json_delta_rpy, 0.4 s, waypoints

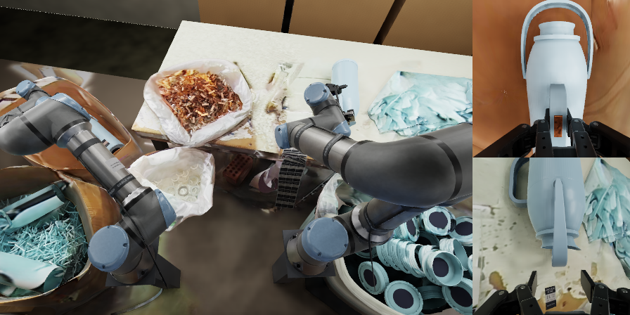R 468 -488 116, 20 -56 -80, -21 -83 52, 64. L 699 724 -146, 6 -27 -96, 74 -64 22, 23. Camera -169 -45 998, 49 -2 -87, -4 -100 0

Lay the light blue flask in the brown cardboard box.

{"right": {"position": {"x": -0.2, "y": 0.0, "z": -0.1}}, "left": {"position": {"x": 1.0, "y": 0.9, "z": -5.0}, "rotation": {"roll": 0.1, "pitch": -0.1, "yaw": 0.1}, "grip": 0.00}}
